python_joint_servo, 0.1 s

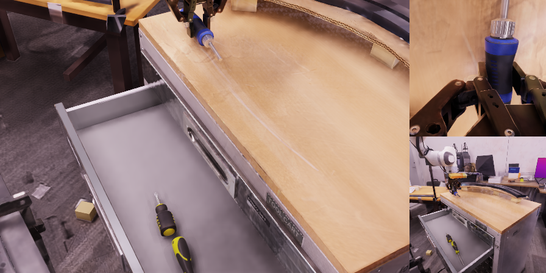R joints 15 36 9 -91 -6 126 -57, 643 266 26, 0 0 -100, -99 13 0, 33. Camera 189 -477 539, 39 62 -68, 85 -53 0
arm.servo_j([0.258, 0.624, 0.161, -1.587, -0.108, 2.208, -0.992])
arm.gripper.move(0.033)

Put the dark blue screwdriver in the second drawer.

arm.servo_j([0.256, 0.603, 0.165, -1.604, -0.105, 2.198, -0.997])
arm.gripper.move(0.000)
